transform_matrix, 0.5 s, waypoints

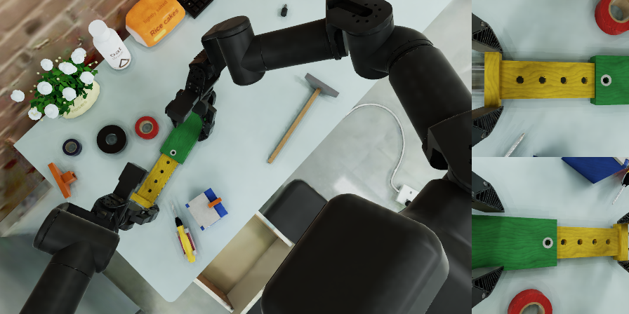R 460 -61 16, -11 49 -87, 98 22 0, 70. L 410 159 18, 6 -25 -97, -97 -23 0, 70. Camera 199 22 998, 11 -12 -99, -73 -69 0
right matrix: -0.193 0.975 -0.107 0.460 0.846 0.221 0.485 -0.061 0.497 0.003 -0.868 0.016; gripper: 0.070
left matrix: 0.225 -0.973 0.057 0.410 -0.941 -0.232 -0.246 0.159 0.252 0.002 -0.968 0.018; gripper: 0.070

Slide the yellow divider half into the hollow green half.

right matrix: -0.193 0.975 -0.106 0.460 0.845 0.220 0.487 -0.061 0.498 0.004 -0.867 0.016; gripper: 0.029
left matrix: 0.225 -0.972 0.059 0.415 -0.940 -0.233 -0.248 0.137 0.255 0.000 -0.967 0.017; gripper: 0.066
